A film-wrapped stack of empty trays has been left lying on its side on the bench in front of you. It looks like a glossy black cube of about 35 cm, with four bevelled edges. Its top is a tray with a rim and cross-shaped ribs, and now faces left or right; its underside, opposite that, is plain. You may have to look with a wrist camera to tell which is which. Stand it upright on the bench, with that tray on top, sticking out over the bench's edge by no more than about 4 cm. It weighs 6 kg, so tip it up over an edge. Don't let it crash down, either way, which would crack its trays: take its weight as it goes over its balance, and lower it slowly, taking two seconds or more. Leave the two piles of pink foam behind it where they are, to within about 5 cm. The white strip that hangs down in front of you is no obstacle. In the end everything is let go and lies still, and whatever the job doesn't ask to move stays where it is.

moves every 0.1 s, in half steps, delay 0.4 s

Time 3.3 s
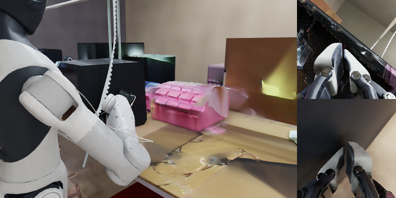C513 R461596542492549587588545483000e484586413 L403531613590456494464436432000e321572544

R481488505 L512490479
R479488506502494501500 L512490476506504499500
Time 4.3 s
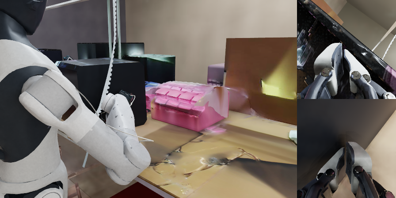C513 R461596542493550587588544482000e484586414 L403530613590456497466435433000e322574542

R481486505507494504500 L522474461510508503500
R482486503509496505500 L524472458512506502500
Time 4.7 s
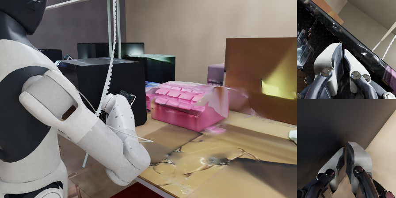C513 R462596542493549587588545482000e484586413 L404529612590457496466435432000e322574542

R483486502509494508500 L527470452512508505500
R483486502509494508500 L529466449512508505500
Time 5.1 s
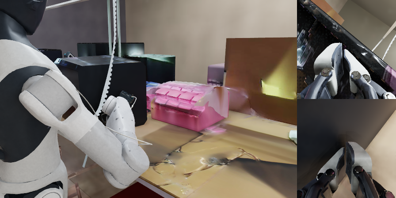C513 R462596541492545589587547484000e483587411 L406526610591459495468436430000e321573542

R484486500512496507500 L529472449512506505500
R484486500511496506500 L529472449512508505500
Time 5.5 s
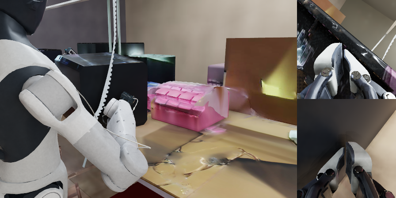C513 R463596540490541591585551486000e482588408 L409521606593463493470438427000e320572543

R484486500509496508500 L529476449511508506500
R486486499511496509500 L531476447511508506500
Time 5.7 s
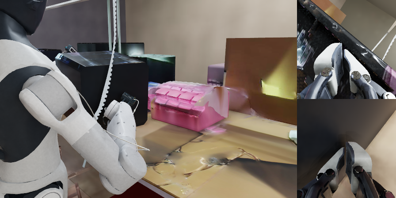C513 R463596540489539591584553487000e481589407 L410519604593464493471439426000e320571543

R486486499512496507500 L531478447512508507500
R488488498512496507500 L531478447512508507500
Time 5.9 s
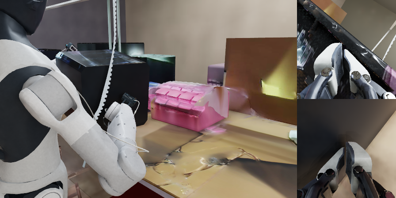C513 R463596540488536592583554489000e481589405 L412516601594467491472441424000e319570544

R491490498512496507500 L531480447512508507500
R494492498511496509500 L532480446512508507500
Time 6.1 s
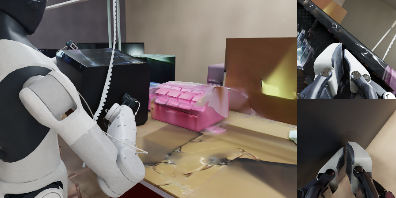C513 R463596539488535593582556490000e480589404 L414514600594468491473442423000e319570544

R498494496511496509500 L533480444512508507500
R512472482507496501500 L534482443512508507500
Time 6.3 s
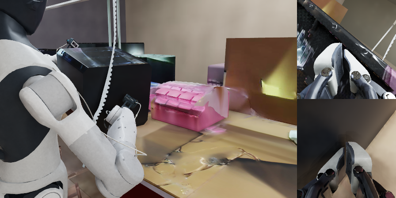C513 R464596539487531594581558492000e479590402 L416511596595471490474444421000e319568545

R527448468504496495500 L534482443512506507500
R551420451500496490500 L533484444511506509500
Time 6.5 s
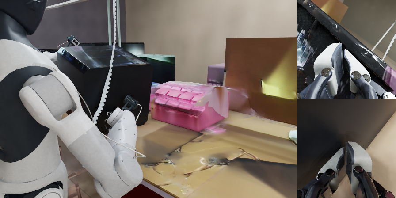C513 R464596539486528595580560494000e479591401 L418509594596473489475446419000e319567546

R564404441500496487500 L533486444511508509500
R573386433503498484500 L533486444511508509500
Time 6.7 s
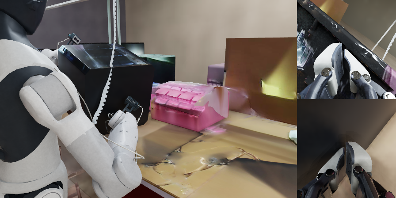C513 R464596538485525596578562496000e478591400 L420507592596475488476448418000e319566547

R574382426501498486500 L533488444511506509500
R572376425501496486500 L533490444512506510500
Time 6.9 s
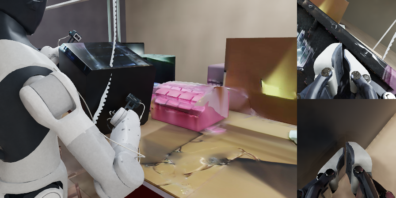C513 R467590533483525595579561499000e481587396 L423504587597478487477450416000e319564548

R570372428501498483500 L532490446512506510500
R562364437503498481500 L532490446511506509500
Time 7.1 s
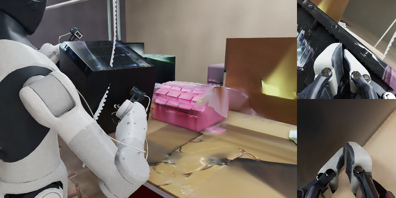C513 R472584529482526595581559499000e484583392 L425502585597480486478452415000e319563550

R550356446501496483500 L532492446511506509500
R530348476501498483500 L532492449511506509500
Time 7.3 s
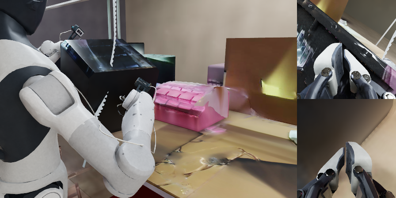C513 R479573521482527595583556500000e487576386 L428500581597483486479454414000e319561551

R510340503503498481500 L532492449511506509500
R472346540504494483500 L531494450511506509500
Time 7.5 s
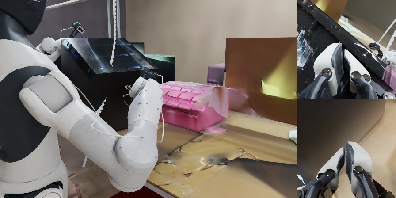C513 R487558512481529594586551502000e491567380 L431498577598487485481457412000e320558553

R452358564504494485500 L530494452508504509500
R429374579501492486500 L530494452508504509500
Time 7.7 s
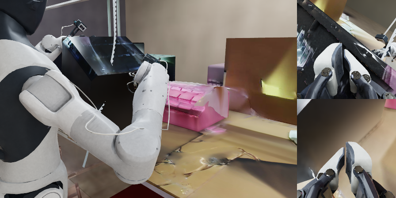C513 R491544508481531593589546503000e494562381 L434496574598490484481459411000e321556555

R424384585501494486500 L528494453511504509500
R419396589501494486500 L528496453511504509500
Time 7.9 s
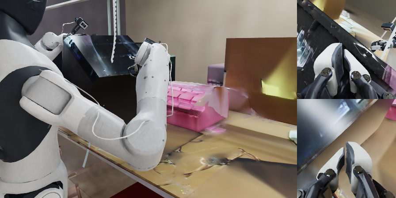C513 R491530509482532593591541503000e498559390 L436494570598492484482462409000e322553556

R417404587500494484500 L530496455509504508500
R423420577499494486500 L529496456509504508500
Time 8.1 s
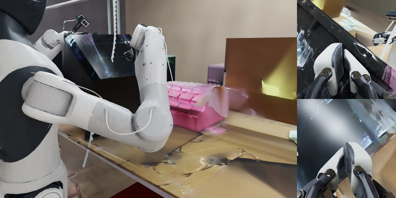C513 R486517516482532593593537505000e502553405 L439493567599495483483464408000e324551558

R434432567499494489500 L527496458509504508500
R452452551499496492500e477430543 L525496461506504508500
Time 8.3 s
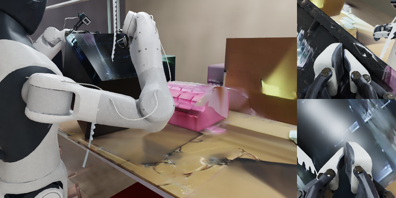C513 R478506525482533593594532507000e504545418 L442492563599498483484466407000e326549560

R462464539499498494500e481442526 L525496461506504508500
R490484510501500498500 L523496462508504506500
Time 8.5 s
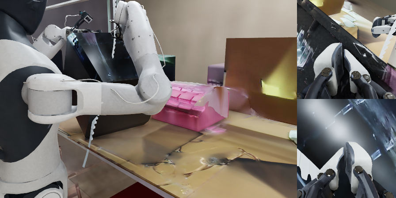C513 R470497534482534592596527509000e502535430 L444491560599501483484469406000e328547561

R505498488505500504500 L523498462509504505500
R518504476508502506500 L524498465508502506500
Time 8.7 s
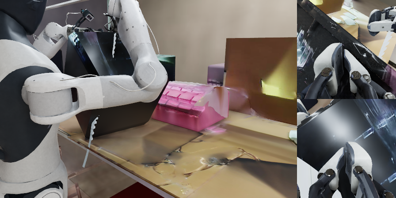C513 R466492539481535592596525510000e500529436 L446490557598503483485471406000e330545562

R516506474508500506500 L524498465508502506500
R516506474507498504500 L524498465508502506500
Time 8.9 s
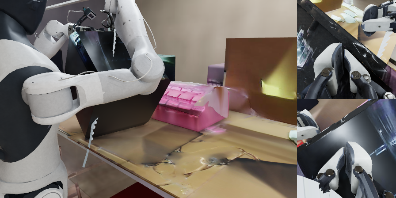C513 R461488544481535592597523511000e498524438 L449489553598507483485473405000e334543564

R517504473507500504500 L524500465508502506500
R517504473508500506500 L524500465508502506500
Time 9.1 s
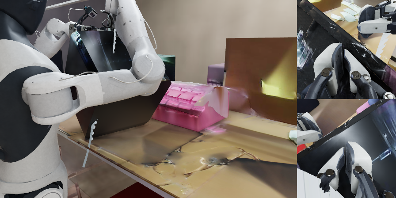C513 R463488542481533592596524511000e499525437 L452489550598509482485475404000e337542564

R517504473508500506500 L524500465508502506500
R519506471506500505500 L524500465508502506500
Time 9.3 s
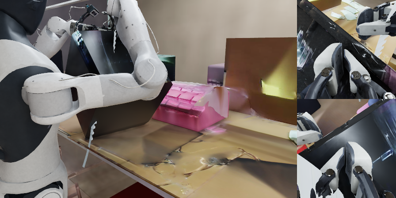C513 R464489540481531593596525511000e500527435 L453488548598511483485477404000e339540565

R517506470506498505500 L524502468506502505500
R517506470506498505500 L521502471506500505500
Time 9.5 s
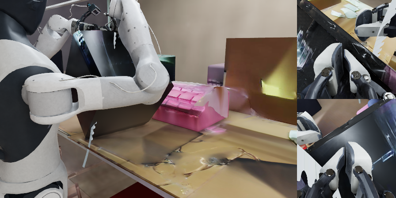C513 R466490537480528594596527512000e501531432 L456488544598514483486480403000e343538566

R517508470506500505500 L518504476506500505500
R516508472506500505500 L512502482
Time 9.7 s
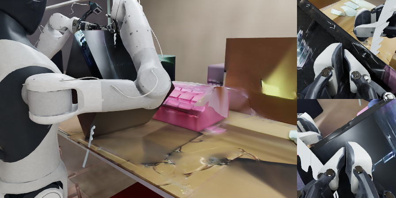C513 R468490535480525595595528513000e502533430 L458488542597516483486481403000e346536566

R515508473505498504500 L509502489
R509508479505498504500 L504502495
